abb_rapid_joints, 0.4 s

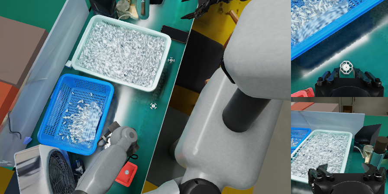R joints 43 -54 -65 123 55 -34 -51, 300 -452 298, 75 31 -58, 38 -93 -1, 89. L joints 144 48 -72 -124 -127 8 -49, 332 123 23, 29 -12 -95, -38 -93 0, 33. Camera 149 207 1109, 14 -27 -95, -89 -45 0
T_ROB_R: MoveAbsJ [42.6,-53.8,-64.9,123.3,55.5,-33.8,-51.5], vmax, fine, tool0;
T_ROB_R: g_MoveTo 89.4;
T_ROB_L: MoveAbsJ [144.4,48.4,-71.6,-124.0,-126.6,8.0,-48.7], vmax, fine, tool0;
T_ROB_L: g_MoveTo 33.1;

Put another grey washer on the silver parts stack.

T_ROB_L: g_MoveTo 45.6;
